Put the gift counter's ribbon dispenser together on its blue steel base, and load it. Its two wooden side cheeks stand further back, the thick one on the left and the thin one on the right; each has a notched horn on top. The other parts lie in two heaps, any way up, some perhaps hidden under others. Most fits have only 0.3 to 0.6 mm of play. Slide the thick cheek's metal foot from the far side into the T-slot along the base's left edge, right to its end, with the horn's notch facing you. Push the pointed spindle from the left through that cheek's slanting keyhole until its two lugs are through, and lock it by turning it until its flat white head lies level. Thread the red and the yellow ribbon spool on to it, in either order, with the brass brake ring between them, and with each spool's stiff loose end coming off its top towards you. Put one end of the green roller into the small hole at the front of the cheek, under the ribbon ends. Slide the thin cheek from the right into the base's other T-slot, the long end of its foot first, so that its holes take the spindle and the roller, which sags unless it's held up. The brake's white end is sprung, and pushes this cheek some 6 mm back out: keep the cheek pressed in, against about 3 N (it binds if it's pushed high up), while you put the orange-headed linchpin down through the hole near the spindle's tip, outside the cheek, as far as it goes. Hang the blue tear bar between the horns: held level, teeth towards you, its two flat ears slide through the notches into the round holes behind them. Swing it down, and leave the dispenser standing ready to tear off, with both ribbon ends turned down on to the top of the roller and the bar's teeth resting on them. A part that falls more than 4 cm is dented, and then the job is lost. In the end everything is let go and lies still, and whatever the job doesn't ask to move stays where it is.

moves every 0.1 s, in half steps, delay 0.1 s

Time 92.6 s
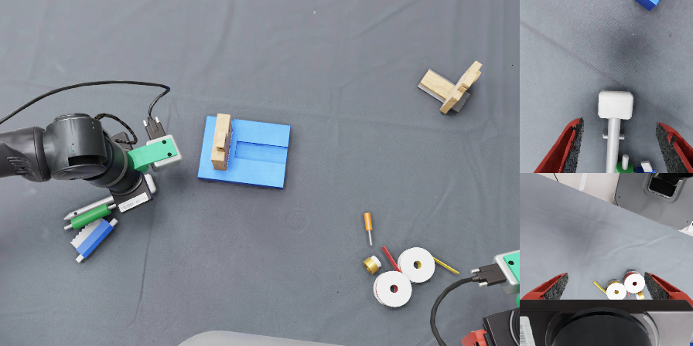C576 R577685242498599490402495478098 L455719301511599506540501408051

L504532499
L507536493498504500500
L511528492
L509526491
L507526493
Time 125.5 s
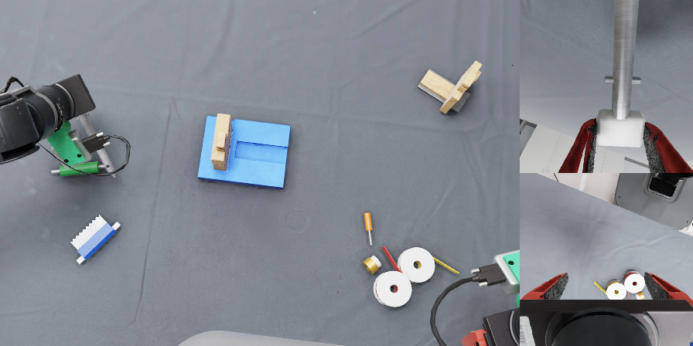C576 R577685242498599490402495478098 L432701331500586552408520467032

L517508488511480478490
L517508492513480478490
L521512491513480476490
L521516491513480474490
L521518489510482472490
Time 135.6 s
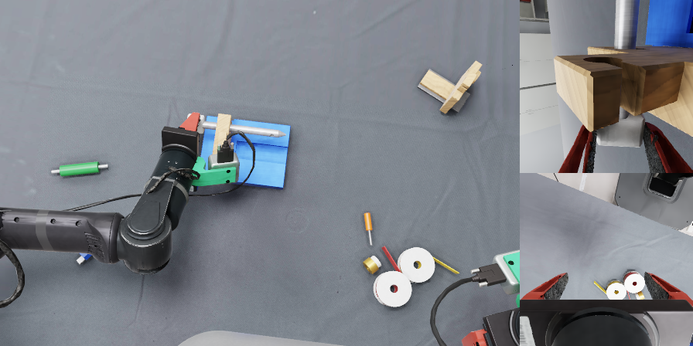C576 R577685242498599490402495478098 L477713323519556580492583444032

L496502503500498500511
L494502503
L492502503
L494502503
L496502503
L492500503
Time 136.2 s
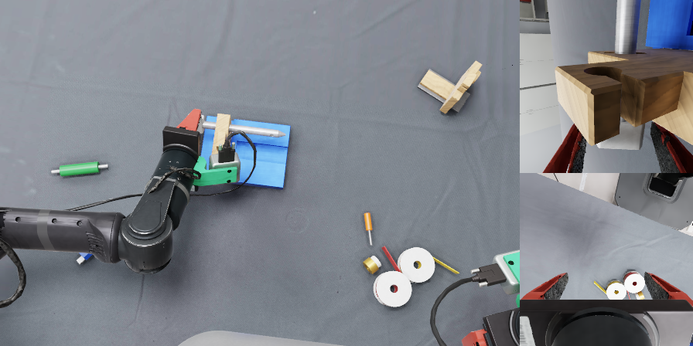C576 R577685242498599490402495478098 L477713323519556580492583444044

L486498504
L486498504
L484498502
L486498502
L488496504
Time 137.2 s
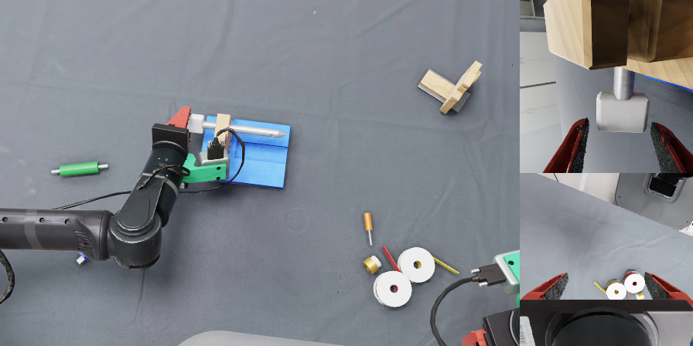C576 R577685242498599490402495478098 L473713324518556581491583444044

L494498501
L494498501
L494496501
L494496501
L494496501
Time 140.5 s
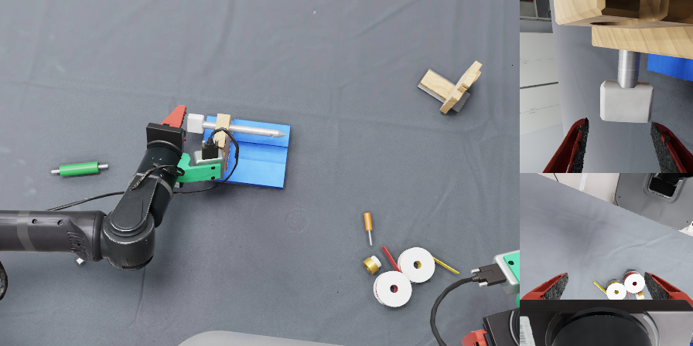C576 R577685242498599490402495478098 L471712324519555581492583445044

L500506500500500500463
L500504500500500500463
L500504500500500500477
hold
hold
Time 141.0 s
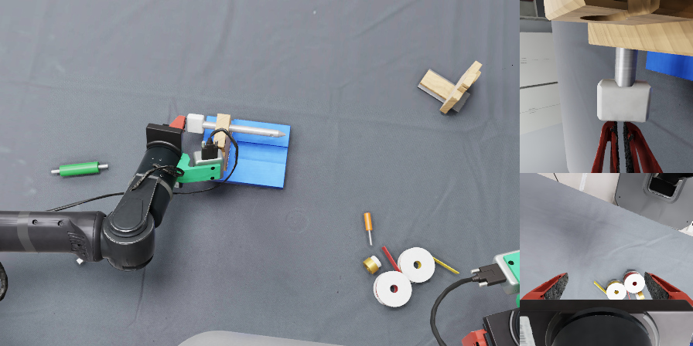C576 R577685242498599490402495478098 L471713324519555581491583445005

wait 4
L510498499
L518498498
L524498497498500498500
L522496499
L522496499498502500500
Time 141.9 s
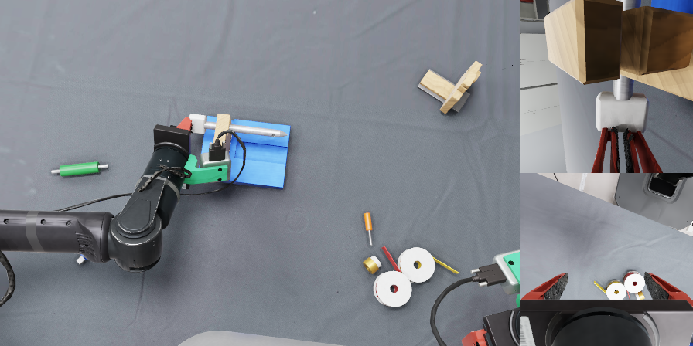C576 R577685242498599490402495478098 L474713324519556581492583445005

L522496499
L522496499
L522496497498502498500
L518496498
L508494501
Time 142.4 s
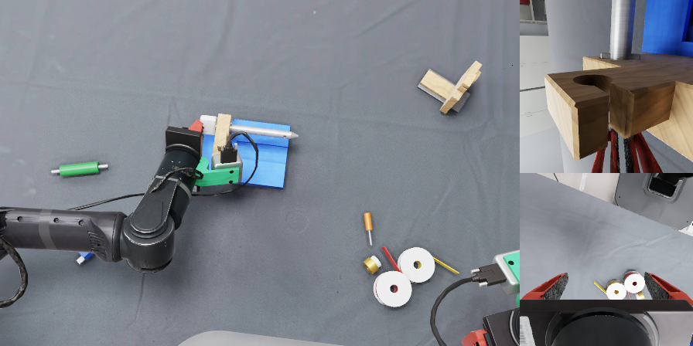C576 R577685242498599490402495478098 L478714323520557580491582443005

L506494501
L506494501
L506494501
L506494501
L497494504502500500500
L489498506502498502500
L483500506
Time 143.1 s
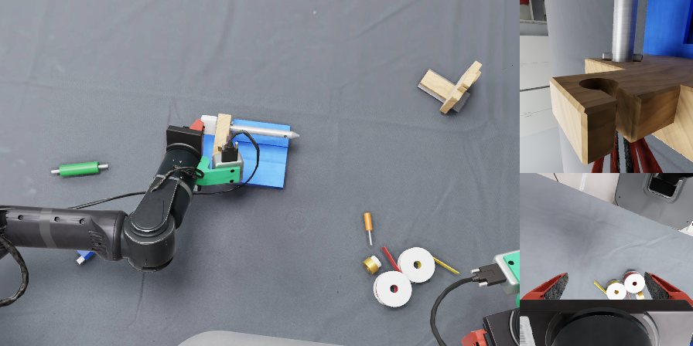C576 R577685242498599490402495478098 L478713323520557580491582443005

L478500505
L482500504
L484500504
L488500504500496502540
L488500502500496502540
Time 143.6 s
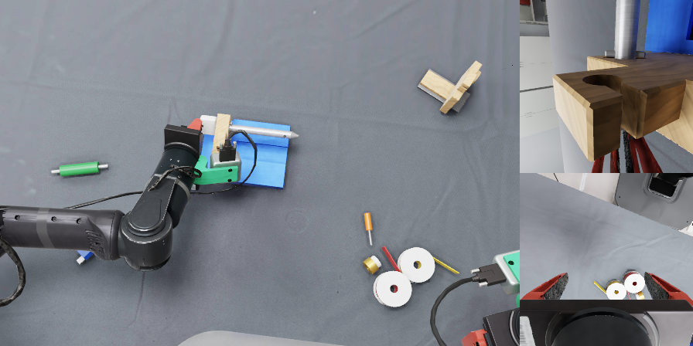C576 R577685242498599490402495478098 L478713323520557580491582444012

L490500501500498502527
L492500501500498502507
L494500501
L496500501
hold
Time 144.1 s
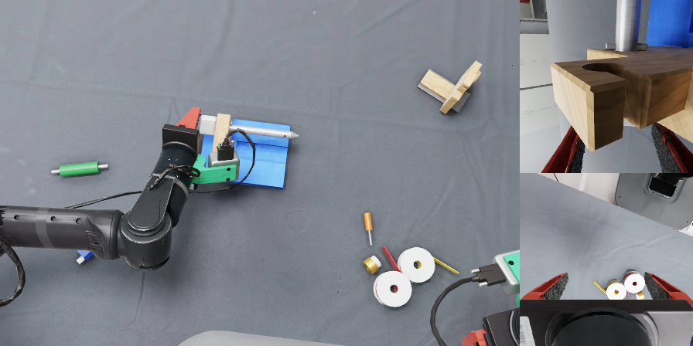C576 R577685242498599490402495478098 L477713324519557580491582444045

L504502499
L510502499
L516500496
L516500496
L518502496
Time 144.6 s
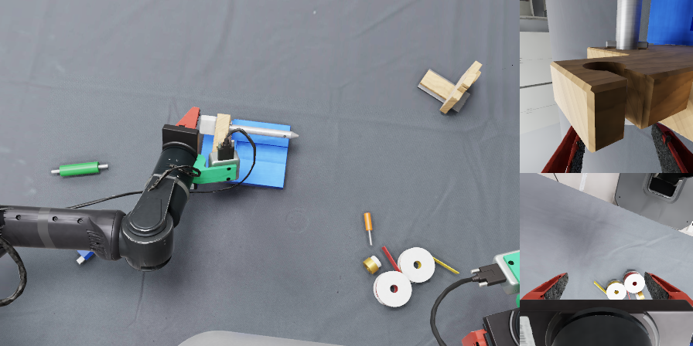C576 R577685242498599490402495478098 L477713323518557580491582444045

L516502496
L514502496
L512502496
L510504499
L512502498
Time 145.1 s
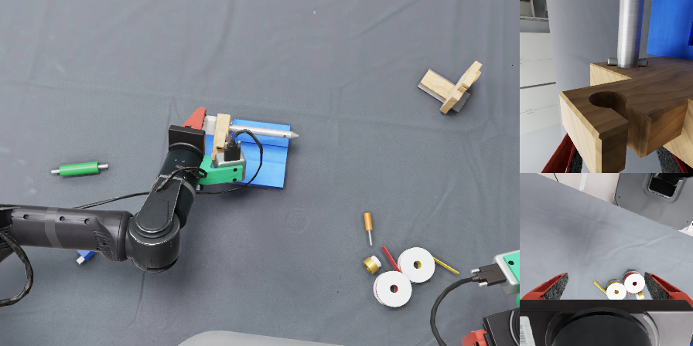C576 R577685242498599490402495478098 L479713323518557580492582444045

L510502497
L512502496
L510502497
L512504496
L510504497
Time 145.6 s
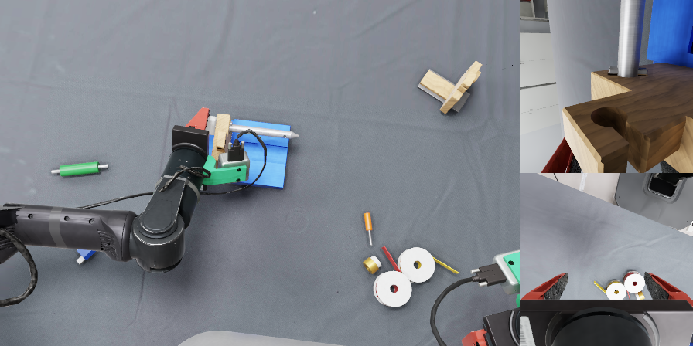C576 R577685242498599490402495478098 L480713323518556581492582444045

L510504497
L510504497
L510506497
L509504495
L509504495
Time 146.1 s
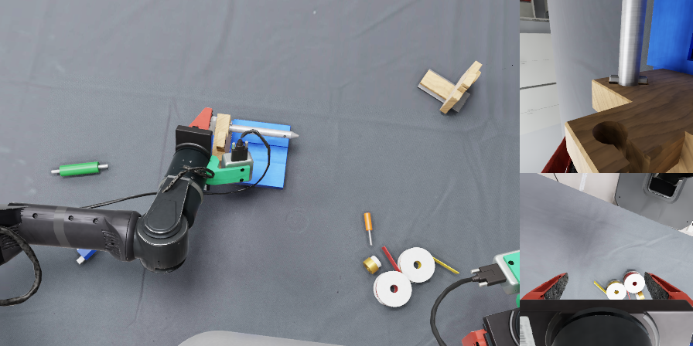C576 R577685242498599490402495478098 L481713323518556581492583444045

L509504495
L507504495
L506504497
L506506497
L506506497
L503504496
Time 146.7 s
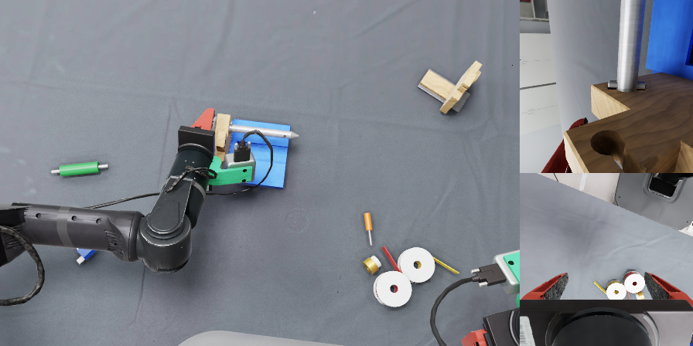C576 R577685242498599490402495478098 L482713323518556581492583444045

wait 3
L498498500
L496498503498500498500
L494496503
L492496503
L495494505
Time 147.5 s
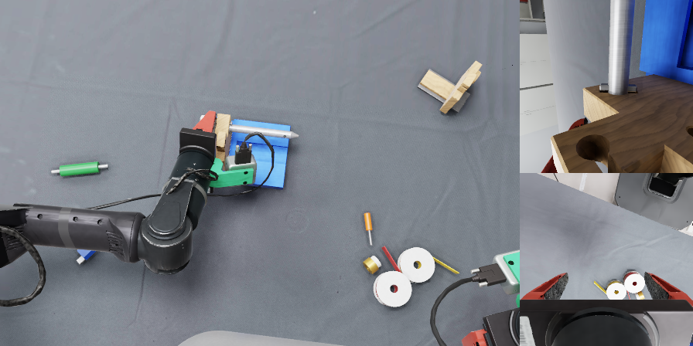C576 R577685242498599490402495478098 L482714322518557580491582443045

L497494504
L498494502
L500496502
L500496502
L500496502498502500460
L498496502498502500460
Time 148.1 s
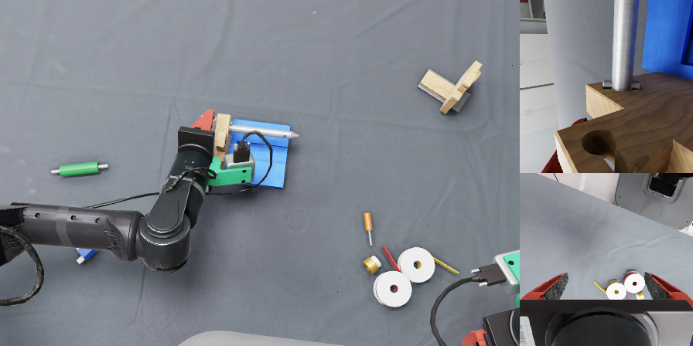C576 R577685242498599490402495478098 L482713323518558580491582443038

L498496502500500500470
L502498500502500500470
L502498500500500500470
hold
hold
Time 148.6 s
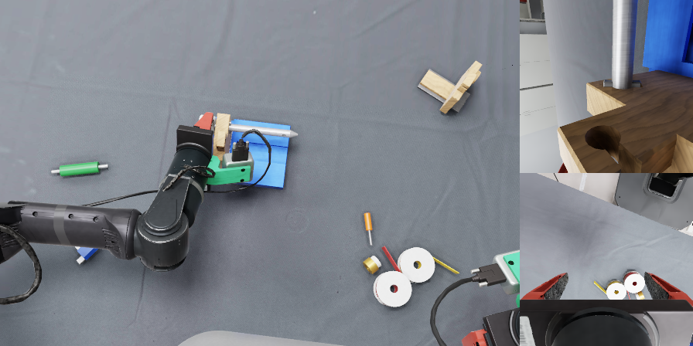C576 R577685242498599490402495478098 L482713323518558579491581442032

L504498499494500501490
L504500499488500502490
L504498499486500502490
L506498499486500502490
L506498501486500502490
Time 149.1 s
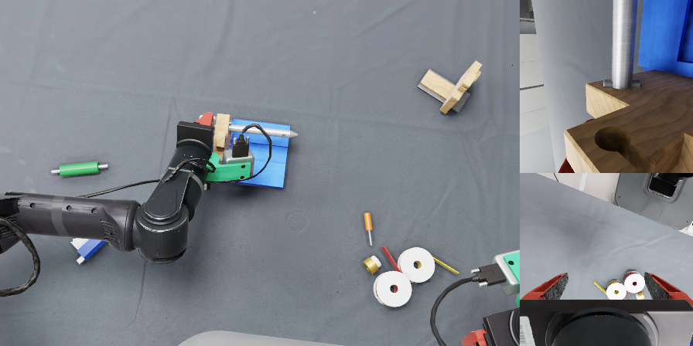C576 R577685242498599490402495478098 L482713323518564575491577436032

L506498501490500501490
L504500501480500503490
L504500501468500504490
L504498499462500505490
L504496501464500505490
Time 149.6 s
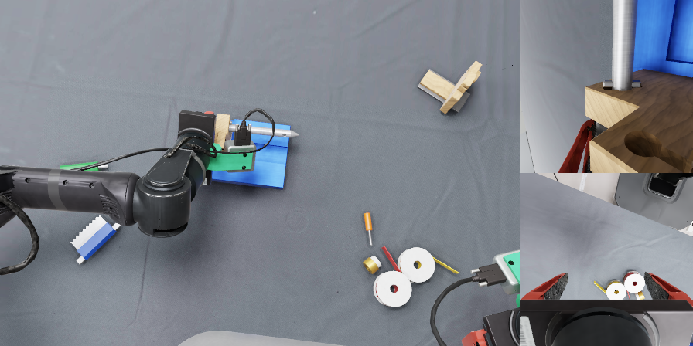C576 R577685242498599490402495478098 L482713322516578561489563423032

L503496504464500505490
L503496504462500505490
L502496502462500505490
L504496501462500505490
L504496501462498505490
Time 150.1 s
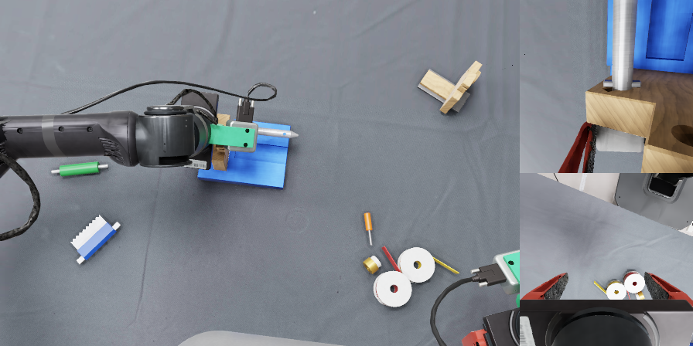C576 R577685242498599490402495478098 L482714322512594532486534407032

L504498499460498505490
L504498499461498507490
L504498499463498507490
L504498499478498505490
L504498499492498501490
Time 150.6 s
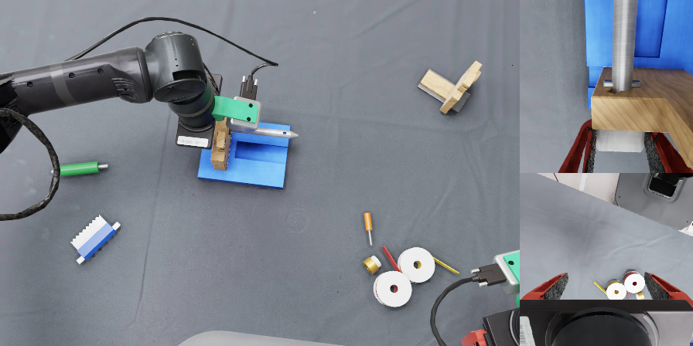C576 R577685242498599490402495478098 L482713322507600502486503401032

hold
hold
L502500500498500500516
L502500500498500500516
L502500500500500500513
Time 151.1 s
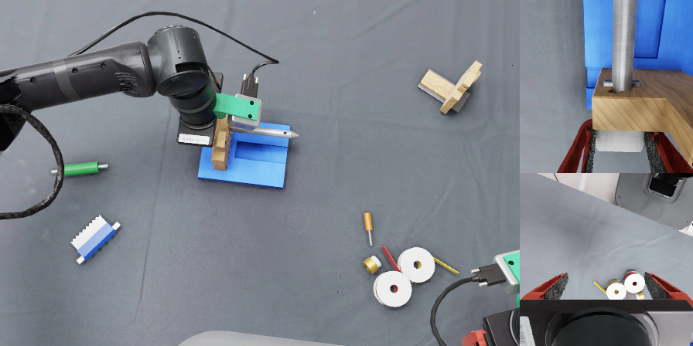C576 R577685242498599490402495478098 L482713321507600500486501401039

hold
hold
hold
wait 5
R493508505498502500474 L496488501
R487518508496506501474 L496478501
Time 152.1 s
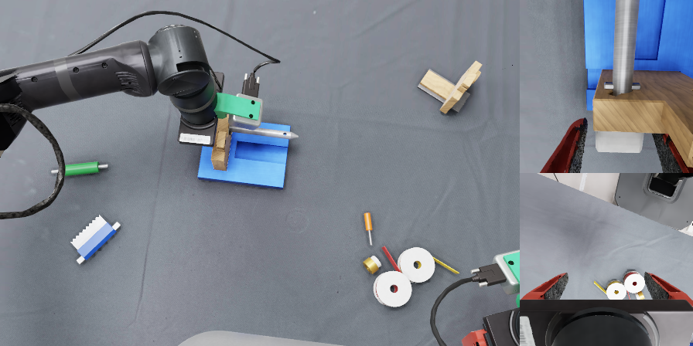C576 R577685242498599490402495479092 L482713322507600500486501401046

R481524511494508501486 L496468501
R481524511492506501500 L494466503
R479524511494506501500 L492466503
R481520511496506501500 L494472503
R483520508494504501500 L498470502500502498500
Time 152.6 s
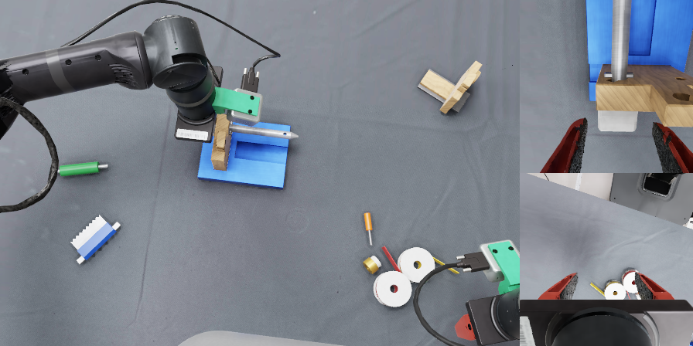C576 R574690245497599486401495485073 L482707321507600500485501401046

R483520510494506501500 L502468502
R481522511496508501500 L503466504501504496500
R479524511496508501500 L504464501503504496500
R479524511496506501500 L502464502503504496500
R479524511496506501500 L504466503501504496500
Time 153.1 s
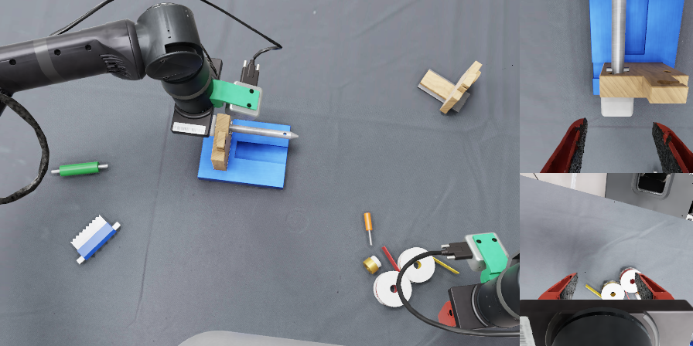C576 R570695248496598482401494491073 L482700321509600500483501402046

R483520508496506501500 L504470503501504496500
R481522509496508501500 L508478503497500494500
R481522511496508499500 L510486503493498495500
R479524511496508499500 L511492505491496495500
R479524511498508500500 L513494504489496495500
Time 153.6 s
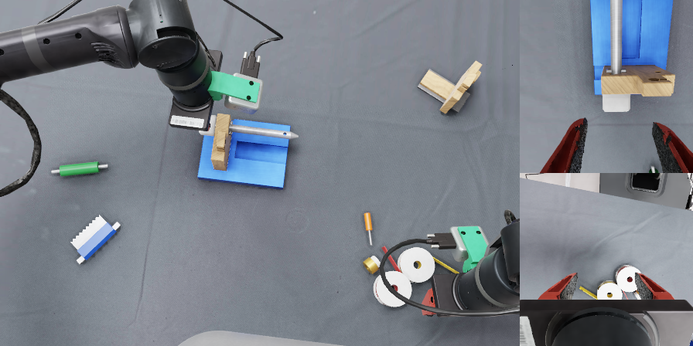C576 R566700250495598480400494498073 L483696322512599497483499402046

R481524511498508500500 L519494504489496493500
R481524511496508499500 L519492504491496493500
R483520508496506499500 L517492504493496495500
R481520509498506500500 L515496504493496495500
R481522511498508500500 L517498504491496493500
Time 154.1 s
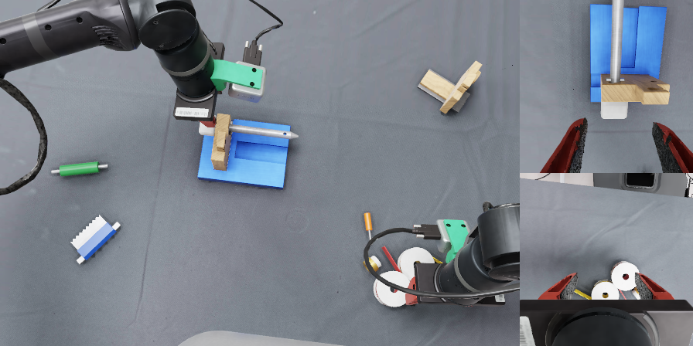C576 R562705253494597478400495505073 L486695322516598489486491401046

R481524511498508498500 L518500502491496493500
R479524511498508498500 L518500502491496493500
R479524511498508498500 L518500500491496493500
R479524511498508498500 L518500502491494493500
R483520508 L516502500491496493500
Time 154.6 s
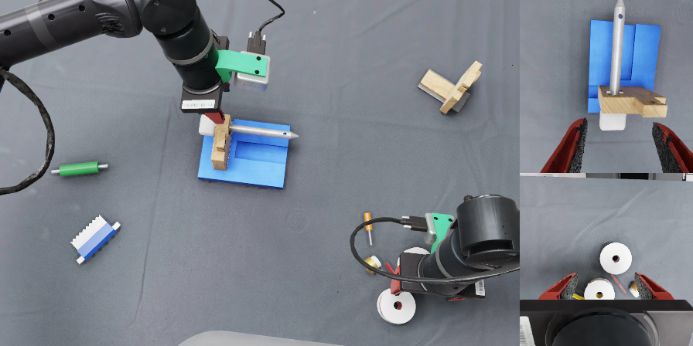C576 R558711256494597477401497513073 L489694323522596483490485402046

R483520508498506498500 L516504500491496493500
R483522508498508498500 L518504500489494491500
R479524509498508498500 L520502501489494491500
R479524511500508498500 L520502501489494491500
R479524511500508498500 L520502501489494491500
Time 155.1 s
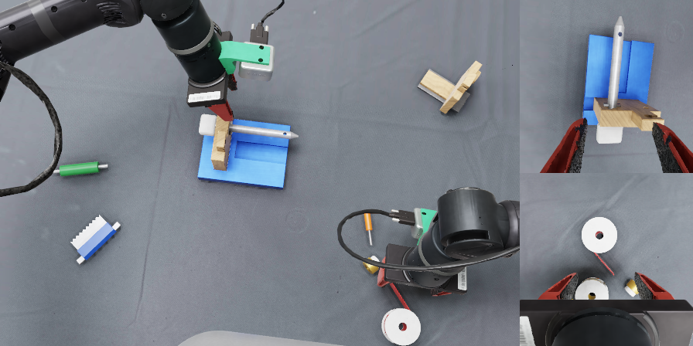C576 R555716258494597476402499519073 L492694324528593476493477403046

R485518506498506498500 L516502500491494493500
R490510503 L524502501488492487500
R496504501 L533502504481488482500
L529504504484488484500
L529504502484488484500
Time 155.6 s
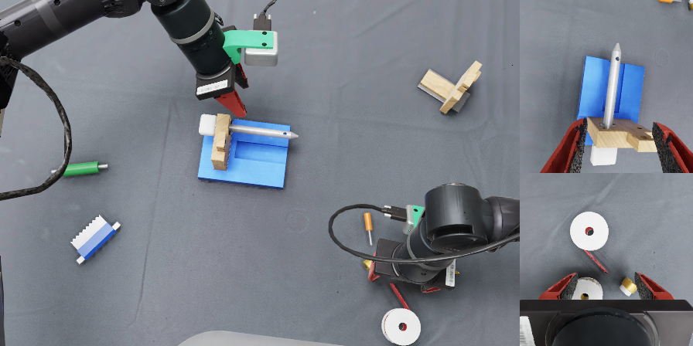C576 R552719260494597475403500523073 L496693325539586469497467406046

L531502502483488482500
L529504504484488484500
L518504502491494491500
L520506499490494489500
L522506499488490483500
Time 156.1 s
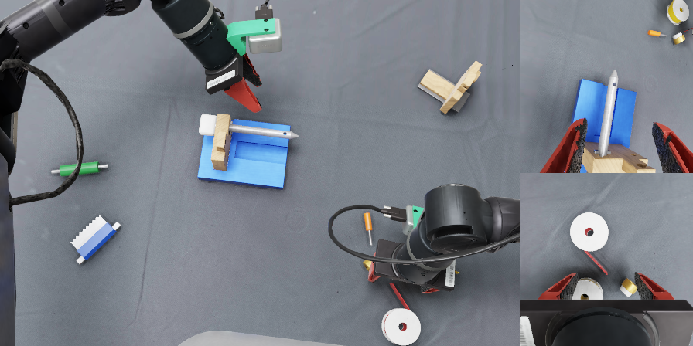C576 R552719259494597475403500523073 L501693325552577463500457410046

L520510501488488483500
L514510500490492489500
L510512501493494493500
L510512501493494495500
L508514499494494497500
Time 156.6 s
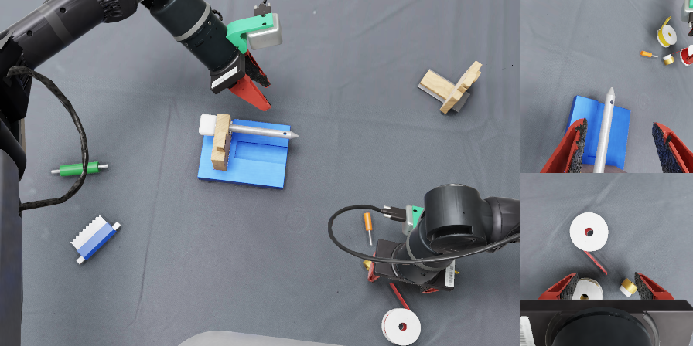C576 R552719259494597475403500523073 L504695326562569461502450414046

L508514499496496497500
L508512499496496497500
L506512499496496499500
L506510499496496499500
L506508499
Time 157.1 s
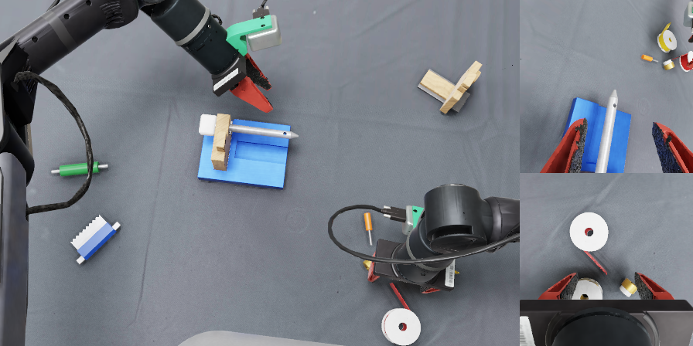C576 R552719259494597475403500523073 L505697326564566461504446416046

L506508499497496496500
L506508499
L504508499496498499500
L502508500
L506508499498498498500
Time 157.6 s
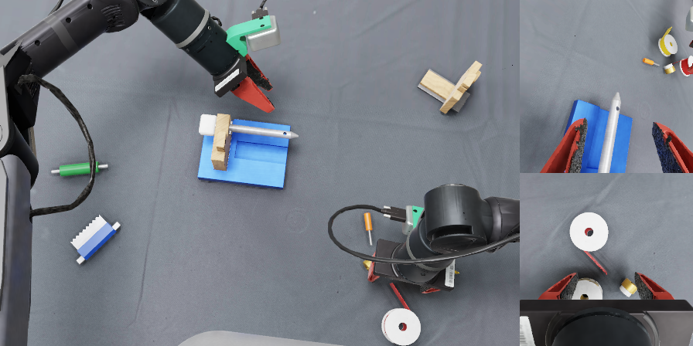C576 R552719259494597475403500523073 L505699327566565461505445417046

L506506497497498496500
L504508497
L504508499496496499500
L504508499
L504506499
